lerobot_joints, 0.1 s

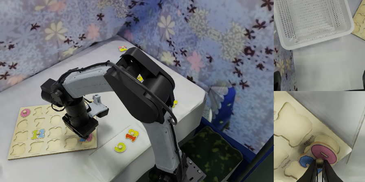R joints 24 106 72 -56 0 101, 300 -96 44, 0 0 -100, -97 -23 0, 10. L joints 13 76 98 -85 6 11, 267 275 313, 48 1 -88, 1 -100 0, 98. Camera -130 6 707, 54 -41 -74, -61 -80 0
{"right_j1.pos": 24.0, "right_j2.pos": 106.3, "right_j3.pos": 72.0, "right_j4.pos": -56.1, "right_j5.pos": 0.0, "right_j6.pos": 100.6, "right_grip.pos": 10, "left_j1.pos": 13.1, "left_j2.pos": 75.5, "left_j3.pos": 98.3, "left_j4.pos": -84.5, "left_j5.pos": 6.0, "left_j6.pos": 11.5, "left_grip.pos": 100}

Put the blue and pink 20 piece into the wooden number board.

{"right_j1.pos": 24.0, "right_j2.pos": 106.4, "right_j3.pos": 70.5, "right_j4.pos": -55.1, "right_j5.pos": 0.0, "right_j6.pos": 100.8, "right_grip.pos": 0, "left_j1.pos": 13.1, "left_j2.pos": 75.5, "left_j3.pos": 98.3, "left_j4.pos": -84.5, "left_j5.pos": 6.0, "left_j6.pos": 11.5, "left_grip.pos": 100}
